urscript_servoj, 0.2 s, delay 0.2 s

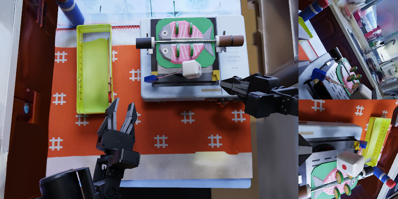R joints -85 -74 123 -118 -26 4 9, 394 -179 195, 40 63 -67, 89 -9 45, 0. L joints -1 49 -67 -127 14 19 60, 335 94 193, 97 -15 -19, -22 -88 -43, 36. Camera 230 11 843, 19 2 -98, 1 -100 -2
servoj([-1.4834, -1.2940, 2.1539, -2.0624, -0.4543, 0.0653, 0.1581]) # right
rq_move(255) # right
servoj([-0.0146, 0.8565, -1.1615, -2.2239, 0.2416, 0.3336, 1.0458]) # left
rq_move(170) # left

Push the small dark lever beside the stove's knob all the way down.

servoj([-1.4375, -1.3384, 2.2103, -2.1946, -0.3053, 0.2384, -0.0488]) # right
servoj([0.0587, 1.0863, -1.0618, -2.3216, 0.4407, 0.1368, 0.9654]) # left
rq_move(169) # left
